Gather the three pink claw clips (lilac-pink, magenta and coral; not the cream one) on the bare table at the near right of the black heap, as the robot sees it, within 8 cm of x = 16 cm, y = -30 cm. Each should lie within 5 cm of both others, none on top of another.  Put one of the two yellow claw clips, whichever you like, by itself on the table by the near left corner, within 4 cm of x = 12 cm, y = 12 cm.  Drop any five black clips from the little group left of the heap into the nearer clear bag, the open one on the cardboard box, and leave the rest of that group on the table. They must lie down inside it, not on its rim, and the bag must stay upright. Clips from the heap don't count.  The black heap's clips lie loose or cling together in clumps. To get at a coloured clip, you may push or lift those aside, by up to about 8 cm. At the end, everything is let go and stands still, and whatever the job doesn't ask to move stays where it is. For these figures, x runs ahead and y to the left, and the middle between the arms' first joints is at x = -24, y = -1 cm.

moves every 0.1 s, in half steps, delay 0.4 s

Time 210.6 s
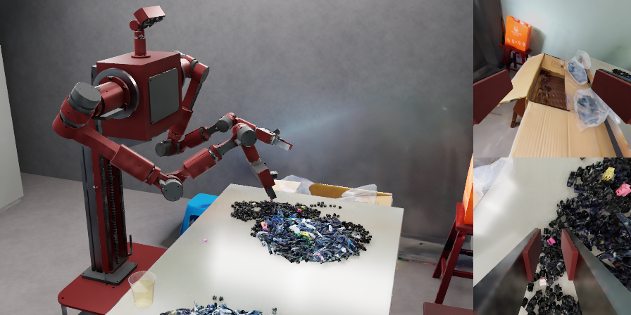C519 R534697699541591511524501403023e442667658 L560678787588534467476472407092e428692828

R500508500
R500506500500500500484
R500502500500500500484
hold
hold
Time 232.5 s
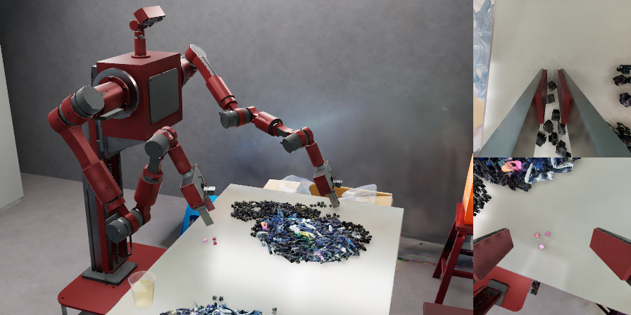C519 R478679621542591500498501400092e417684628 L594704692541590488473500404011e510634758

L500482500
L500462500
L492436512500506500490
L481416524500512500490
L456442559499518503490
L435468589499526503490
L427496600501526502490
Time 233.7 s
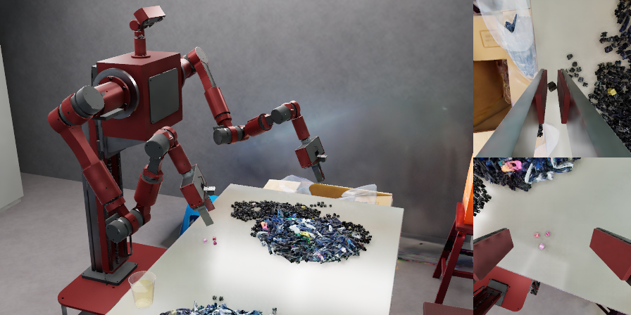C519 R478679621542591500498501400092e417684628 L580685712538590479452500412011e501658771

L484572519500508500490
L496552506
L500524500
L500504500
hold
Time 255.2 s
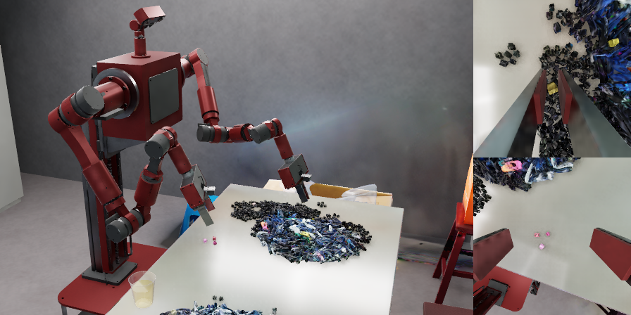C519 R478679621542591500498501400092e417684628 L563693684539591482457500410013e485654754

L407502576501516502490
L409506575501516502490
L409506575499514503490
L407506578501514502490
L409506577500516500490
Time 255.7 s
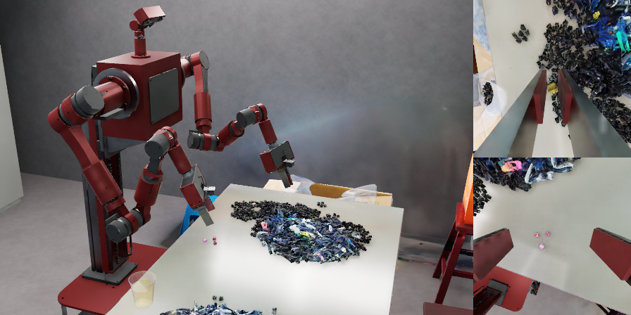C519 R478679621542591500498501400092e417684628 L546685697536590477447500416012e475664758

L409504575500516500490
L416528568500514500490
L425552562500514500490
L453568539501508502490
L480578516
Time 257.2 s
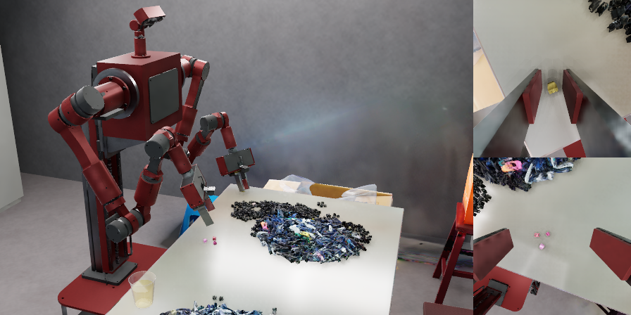C519 R478679621542591500498501400092e417684628 L508703728529590469429499430023e444689789

L503438507500500500540
L506420515500500500540
L511422530499500498540e533474447
L515430546499500498529e534476455
L511452541500498500508
L509470531
L506486515
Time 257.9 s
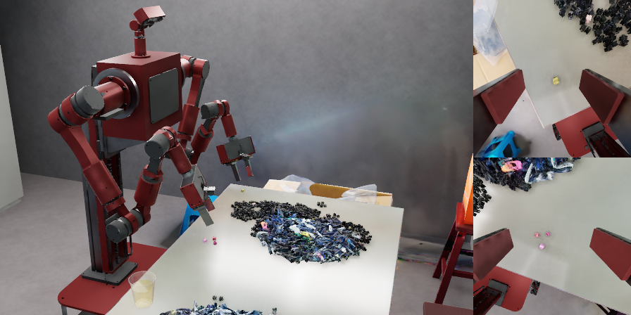C519 R478679621542591500498501400092e417684628 L509689732529591470428500430073e449686781

L503496501
hold
hold
hold
hold
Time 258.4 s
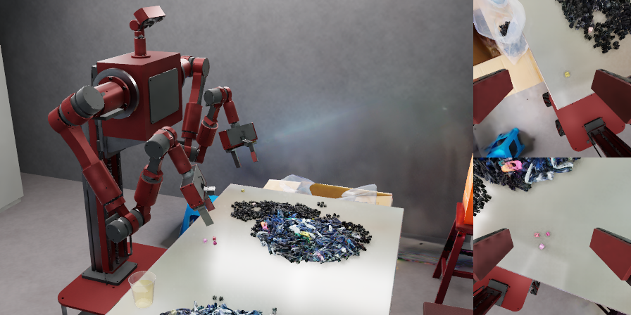C519 R478679621542591500498501400092e417684628 L511680739530590470429500430091e456682775

hold
hold
hold
hold
hold
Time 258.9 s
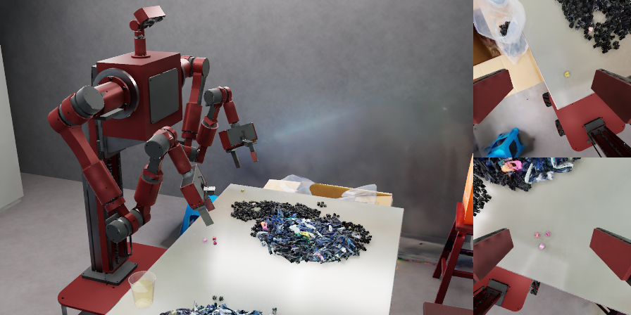C519 R478679621542591500498501400092e417684628 L511680739530590470429500430091e456682775

hold
hold
hold
hold
hold
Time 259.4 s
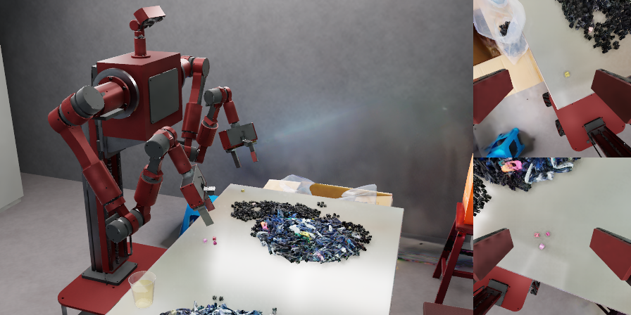C519 R478679621542591500498501400092e417684628 L511680739530590470429500430091e456682775

done
